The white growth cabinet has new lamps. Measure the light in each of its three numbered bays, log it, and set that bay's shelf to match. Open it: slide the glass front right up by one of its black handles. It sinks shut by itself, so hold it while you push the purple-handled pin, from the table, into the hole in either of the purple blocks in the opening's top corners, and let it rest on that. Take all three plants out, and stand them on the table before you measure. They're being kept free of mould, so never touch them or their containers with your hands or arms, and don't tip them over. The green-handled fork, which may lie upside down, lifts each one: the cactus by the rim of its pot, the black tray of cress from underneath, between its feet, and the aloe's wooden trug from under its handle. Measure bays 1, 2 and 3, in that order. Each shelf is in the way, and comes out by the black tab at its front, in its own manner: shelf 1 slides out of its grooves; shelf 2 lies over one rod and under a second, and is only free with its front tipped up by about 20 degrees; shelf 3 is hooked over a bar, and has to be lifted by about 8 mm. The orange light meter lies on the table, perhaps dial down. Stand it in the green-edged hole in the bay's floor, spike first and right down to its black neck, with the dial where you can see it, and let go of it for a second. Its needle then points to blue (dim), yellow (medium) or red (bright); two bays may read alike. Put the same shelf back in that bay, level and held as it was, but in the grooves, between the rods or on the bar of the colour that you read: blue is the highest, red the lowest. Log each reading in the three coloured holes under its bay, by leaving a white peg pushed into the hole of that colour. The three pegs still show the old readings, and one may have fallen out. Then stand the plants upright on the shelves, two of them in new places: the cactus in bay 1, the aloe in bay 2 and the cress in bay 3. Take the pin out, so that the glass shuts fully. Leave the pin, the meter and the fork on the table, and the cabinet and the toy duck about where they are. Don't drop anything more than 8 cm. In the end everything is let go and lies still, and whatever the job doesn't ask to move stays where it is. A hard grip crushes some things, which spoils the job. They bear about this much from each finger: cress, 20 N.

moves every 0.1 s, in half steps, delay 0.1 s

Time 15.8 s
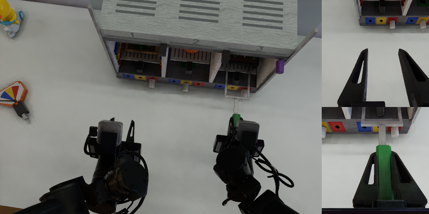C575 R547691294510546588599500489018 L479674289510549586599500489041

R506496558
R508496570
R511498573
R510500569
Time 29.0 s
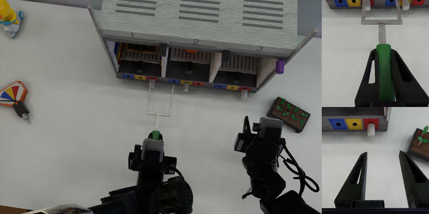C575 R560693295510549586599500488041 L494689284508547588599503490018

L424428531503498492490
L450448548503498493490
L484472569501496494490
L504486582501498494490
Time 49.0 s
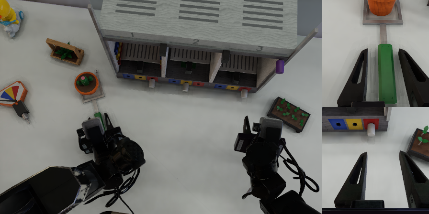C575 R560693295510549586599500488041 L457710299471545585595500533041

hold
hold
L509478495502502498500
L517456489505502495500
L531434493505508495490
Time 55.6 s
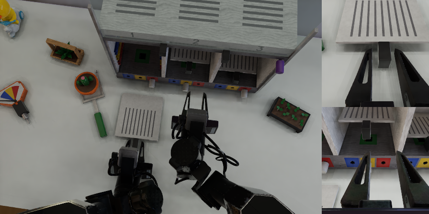C575 R520686310511514598599499489033 L483710281509547588599501489031

R493512566514502500500 L498444462499500492515
R505512546508500501500 L484440458495498493515
R503502522 L435458495480486491509
R501498510 L400478533466474487500
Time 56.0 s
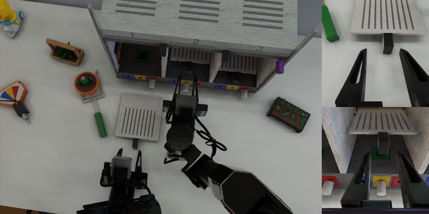C575 R517688320511505599599500489033 L479703275508551585600499491044

R498500502 L372484561457464484500
L366484566453462481500
R500504500 L363482569454460478500
R500504500 L361480569455460480500
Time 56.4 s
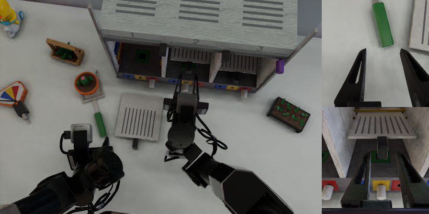C575 R518687321511504599599500489033 L456703284499577564599492512045

L361484569453462483500
L361490571451464485500
L359500569450464487500
L359506569447466486500
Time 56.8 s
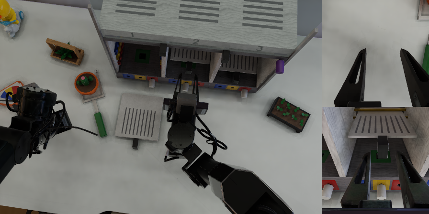C575 R518688321511504599599500489033 L430701296498594533593489536045

L372510561447470486500
L383514554450472487500
L422514532462482491500
L452512515473490494500
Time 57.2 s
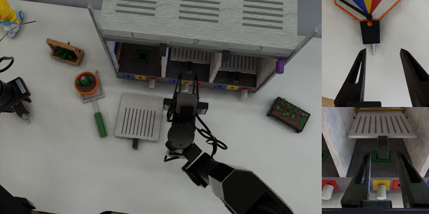C575 R518688321511504599599500489033 L406701304503600500584497555045

L481506505485498496500
L493502509
L499500504
hold
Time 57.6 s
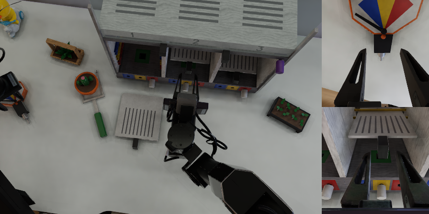C575 R518688321511504599599500489033 L402702305506599490582501557045

hold
hold
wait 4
R502502516500502498500 L502512498
R504504530 L505526495
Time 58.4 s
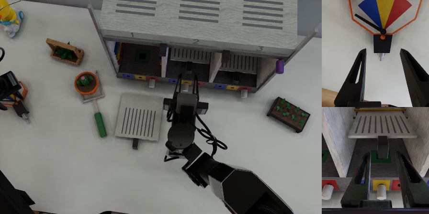C575 R518688321511504599599500489033 L402702306506599491582500557045

R507504535 L507538491
R505504534 L505540491
R503502520498500500467 L503532495
R501502506498500500467 L502524500
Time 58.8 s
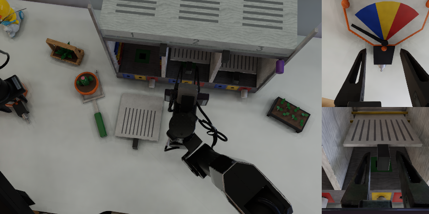C575 R518688327512504599599500488026 L402709305505600492582500557045

R500500500498500500482 L502514500498500500460
R500500500500500500488 L504510497498500500460
R500486500496500503488 L504506497498500500468
R500472500493500505488 L504504497498500500474
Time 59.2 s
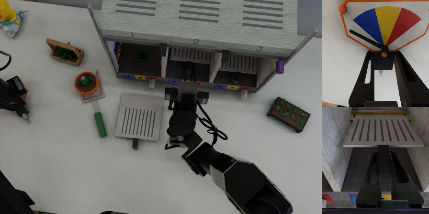C575 R518688328511505599599500489014 L402710306505600492582500557026

R500468500488500504490 L504504497498500500474
R500468500486500504490 L504504497498500498474
R498468502487500506490 L504504497
R498468502486500504490 L502504498
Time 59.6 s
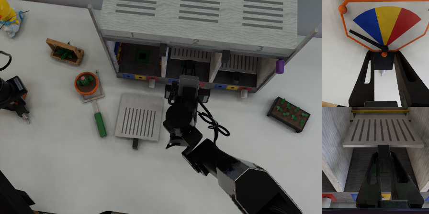C575 R518685328511516598599500489014 L402710306505600492582501557026

R500470502486500504490 L502504498
R500468502486500504490 L502504498
R500468502486500504490 L502504498
R500468502486500504490 L502504498
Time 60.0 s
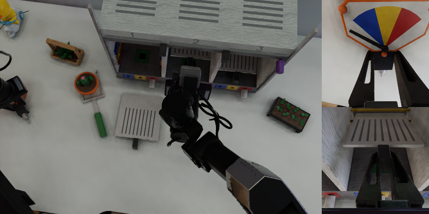C575 R518683328511527596599500489014 L402710306505600492582501557026

R501474504486500504490
R501478504486502504490
R500484502486502502490
R500488500488500500490
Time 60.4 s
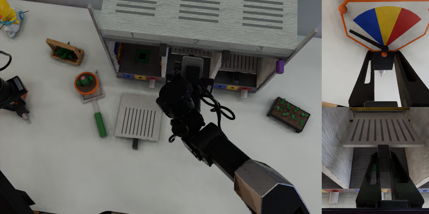C575 R519679328511538592599500488014 L402710306505600492582501557026

R500494500494500501490
R500496502
hold
hold
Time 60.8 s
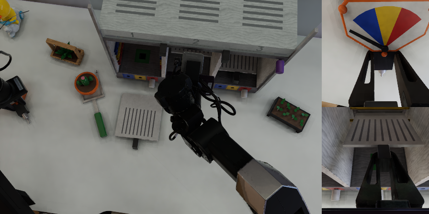C575 R519678328511542590599500488014 L402710306505600492582501557026

R496494488
R490490475500498500490
R488486459502496498490
R487484451
R487492425510498497490
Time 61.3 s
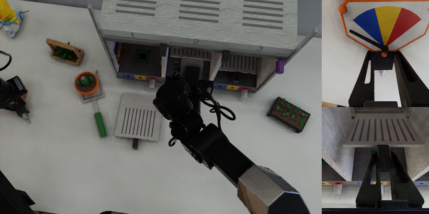C575 R518677324510541590599499489014 L402710306505600492582501557026

R486496403516498496490
R483504383518496495490
R484506379520496497490
R484508379520496499490
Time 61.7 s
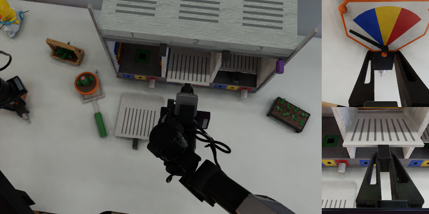C575 R516677306511531594599499489014 L402710306505600492582501557026

R485510381520496497490
R501504399516498498490
R514502415512500498490
R559496449506502501490 L502482500502500500490
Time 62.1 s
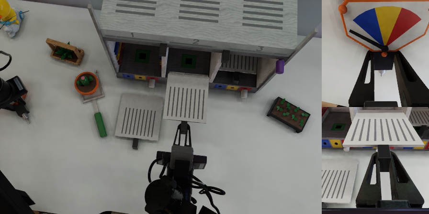C575 R515678285511519598599498489014 L402710306505600492582501557026

R595498470 L502460502
R628494479498504502490 L519438493510504503490
R638496478 L531424493523506507490
R628494479496502503490 L564424484542514512490
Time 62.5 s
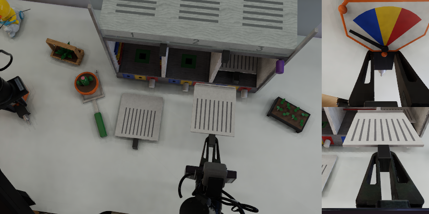C575 R533678279512518598599499489014 L406706304506599491583500556026

R614496479 L586436477557520516490
R577494487 L604440479567526516490
R545496491500500502490 L609438484571526516490
R518498497 L613442496573526516490
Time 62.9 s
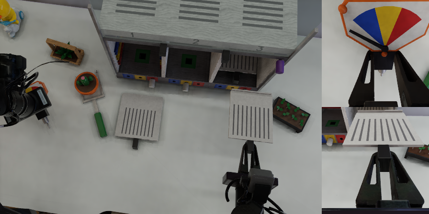C575 R551678276512520597599499488014 L423698301498597524590492543026

R508494499 L615448501571528514490
R502496500 L617454509570528512490
L615456515570526512490
L614464522567526512490
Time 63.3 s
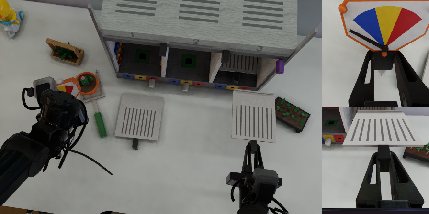C575 R553678276511521597599500489014 L446692303495576565597489522026

L615476528563526513490
L606484533556522512490
L598492534550518509490
L587490540546514507490
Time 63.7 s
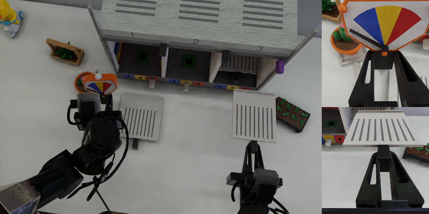C575 R553678276511520597599500489014 L467687309502543590600494501026

L581490541545512505490
L567486555539508502490
L554484567532506499490
L531480588521502495490
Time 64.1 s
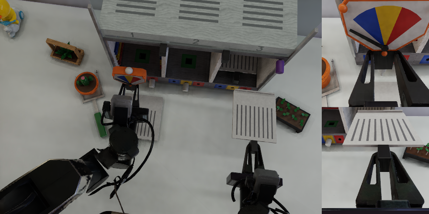C575 R553678276511520597599500489014 L483686317509517598599502490026

L513476603513496492490
L500478599507494495490
L501478587505496495490
L499488559505496495490
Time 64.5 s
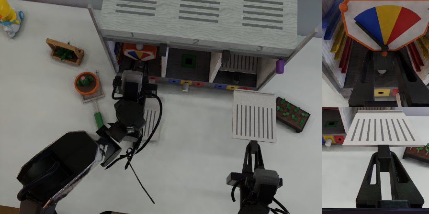C575 R553678276511520597599500489014 L487687333511513599599502489026

L497492537505496495490
L498496516506498497490
L499496506505498495490
L497488505505498495490
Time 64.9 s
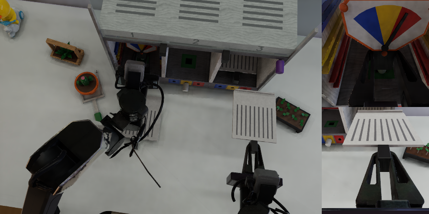C575 R553678276511520597599500489014 L487690339511513599599502489026

L495484505506498497490
L495482505504498497490
L495482505
L495480505
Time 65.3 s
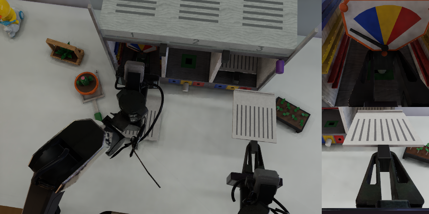C575 R553678276511520597599500489014 L488690339511511599599501489026

L495480505
L494486503
L496486503
L498488502
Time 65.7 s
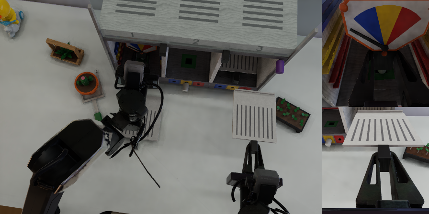C575 R553678276511520597599500489014 L487690339511512599599502489026

L500488502
L500490502
L500492500
L500494500
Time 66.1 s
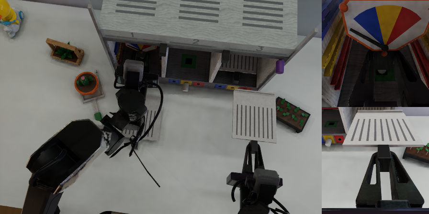C575 R553678276511520597599500489014 L487689339511511599599501489026

hold
hold
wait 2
L500510500504500499490
L498520498
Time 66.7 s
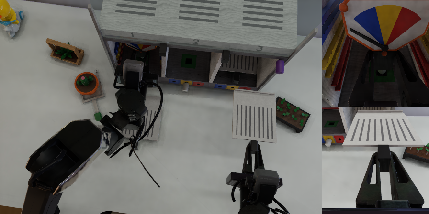C575 R553678276511520597599500489014 L487688339511510599599500489026

L495538497500498502490
L496546499
L500540500498500502490
L502532500
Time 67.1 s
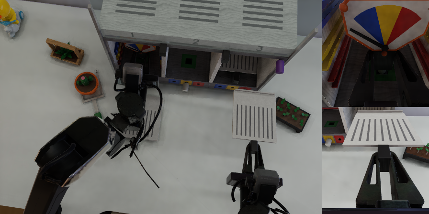C575 R553678276511520597599500489014 L487692339510507599599499490026

L500524500
L500520498
L498518498495500505490
L500514498
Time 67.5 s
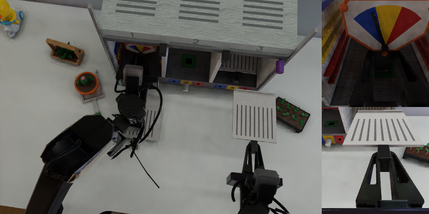C575 R553678276511520597599500489014 L487694340510506599600499490026

L498508498
L500508498
L500508498
L500506498
L500504500
L500504500
L500504500
L500504500
hold
L500506500500500500520
L500506500500500500520
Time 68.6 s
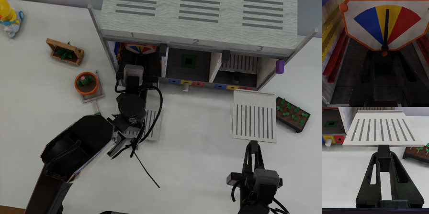C575 R553678276511520597599500489014 L487694339510507599600499490027

L500506500500500500517
hold
L500496500
L500492502
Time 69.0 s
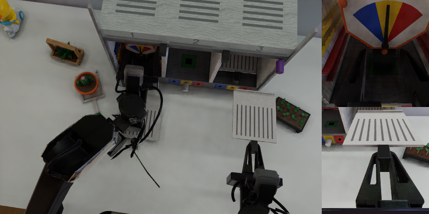C575 R553678276511520597599500489014 L487695340510508599600500490045

L501490504500500498500
L499490506498500498500
L501488506
L501490504
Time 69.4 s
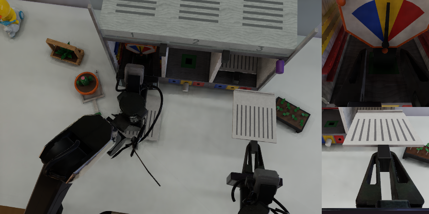C575 R553678276511520597599500489014 L487696340510510599599501490045

L500492502
L500494502
L500494502
L500494502
L500496502
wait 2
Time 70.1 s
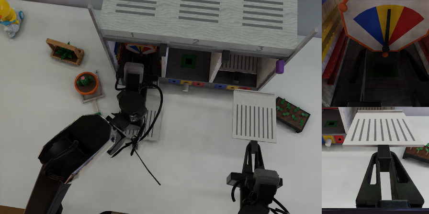C575 R553678276511520597599500489014 L487695340510510599600500490045

hold
hold
L500500500498500500460
L500500500498500500460
L500498500500500500468
